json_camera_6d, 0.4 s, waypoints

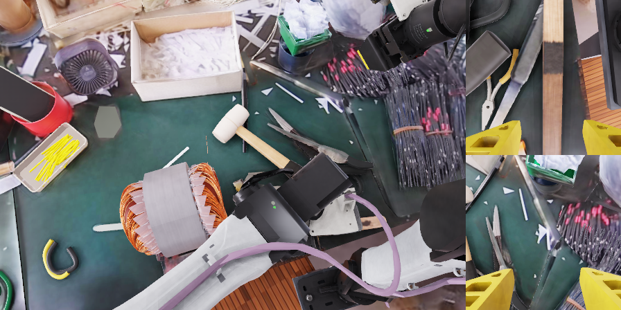R 243 -181 550, -27 -2 96, 78 -59 21, 49. L 121 124 582, 38 25 89, 15 93 -32, 45. Camera 699, 0 -32 -95
{"right": {"position": [0.243, -0.181, 0.550], "rotation": [-0.562, -0.808, -0.175, 0.781, -0.589, 0.208], "gripper": 0.049}, "left": {"position": [0.121, 0.124, 0.582], "rotation": [0.915, -0.254, -0.313, 0.148, 0.934, -0.325], "gripper": 0.045}}

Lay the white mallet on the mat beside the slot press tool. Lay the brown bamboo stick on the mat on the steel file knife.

{"right": {"position": [0.243, -0.182, 0.548], "rotation": [-0.562, -0.808, -0.175, 0.782, -0.588, 0.207], "gripper": 0.050}, "left": {"position": [0.120, 0.120, 0.564], "rotation": [0.903, -0.249, -0.349, 0.135, 0.938, -0.319], "gripper": 0.046}}
